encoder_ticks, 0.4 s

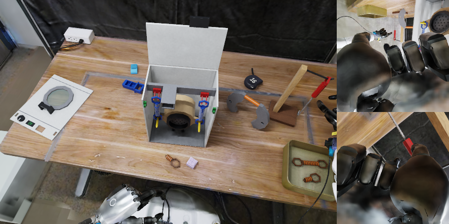R joints -70 -40 14 -96 7 -7 -16, 610 -503 189, 86 44 -26, -46 89 -1, 37, tips 2 -133 245, 3 -180 244, 13 -140 144, 30 -147 140, 45 -146 123. L joints 119 48 6 -128 61 -23 44, 178 29 172, 25 -85 -46, 87 -2 50, 36, tips -42 136 239, -41 180 239, -17 145 148, 0 152 138, 18 158 127. Camera 38 -11 887, 54 7 -84, 14 -99 0
1254,1589,2206,950,2130,1963,1866,37,2,-133,245,3,-180,244,13,-140,144,30,-147,140,45,-146,123,3402,2589,2119,589,2743,1790,2547,36,-42,136,239,-41,180,239,-17,145,148,0,152,138,18,158,127

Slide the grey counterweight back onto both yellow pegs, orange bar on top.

1083,1571,2246,835,2001,2009,1783,40,2,-134,244,3,-180,244,13,-140,144,30,-147,140,45,-146,123,3402,2589,2119,589,2743,1790,2547,38,-42,136,239,-41,180,239,-17,145,148,0,152,138,18,158,127
